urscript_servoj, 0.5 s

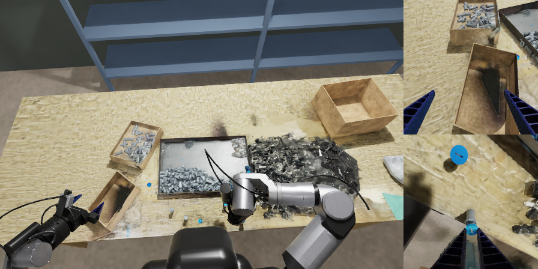R joints -96 -75 73 -133 -106 88 -42, 227 -194 62, -7 -6 -100, 56 -83 1, 17. L joints 46 66 58 -123 109 51 117, 335 414 133, 74 -32 -59, -38 -93 2, 103. Camera 62 -37 1105, 48 -1 -88, -7 -100 -2
servoj([-1.6792, -1.3092, 1.2755, -2.3266, -1.8571, 1.5380, -0.7385]) # right
rq_move(212) # right
servoj([0.8099, 1.1525, 1.0134, -2.1468, 1.9049, 0.8899, 2.0463]) # left
rq_move(0) # left

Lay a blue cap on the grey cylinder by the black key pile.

servoj([-1.6543, -1.3036, 1.2961, -2.3414, -1.8194, 1.5172, -0.7281]) # right
rq_move(221) # right
